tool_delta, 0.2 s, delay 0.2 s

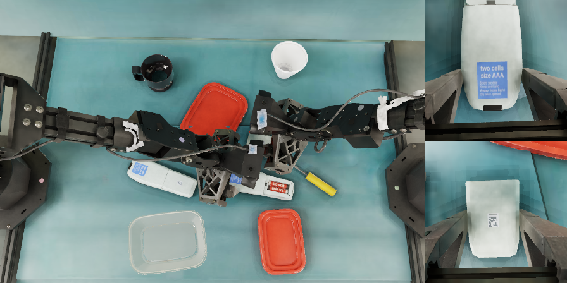R 111 815 242, -44 89 10, 24 1 97, 44. L 54 816 161, 48 87 -9, -22 2 -98, 52. Camera 835, 0 96 29, 100 0 0

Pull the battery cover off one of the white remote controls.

R493500506500498500456 L503498506498501500465
